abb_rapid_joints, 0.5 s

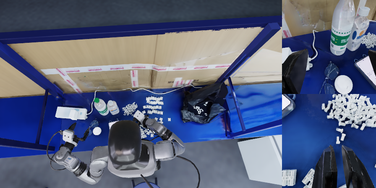R joints -15 -30 33 -29 23 54 8, 231 -22 22, 44 58 -69, 79 -61 -1, 11. L joints 17 20 75 -39 -21 46 -80, 163 281 181, 89 -36 -29, -37 -93 4, 80. Camera -34 -40 1026, 40 -2 -91, -7 -100 0
T_ROB_R: MoveAbsJ [-15.0,-30.2,33.3,-29.0,23.4,54.1,8.3], vmax, fine, tool0;
T_ROB_R: g_MoveTo 11.0;
T_ROB_L: MoveAbsJ [17.5,19.9,74.5,-39.5,-21.2,46.4,-79.9], vmax, fine, tool0;
T_ROB_L: g_MoveTo 79.8;

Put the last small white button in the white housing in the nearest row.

T_ROB_R: MoveAbsJ [-15.9,-29.3,34.2,-26.1,22.5,52.2,8.5], vmax, fine, tool0;
T_ROB_R: g_MoveTo 10.5;
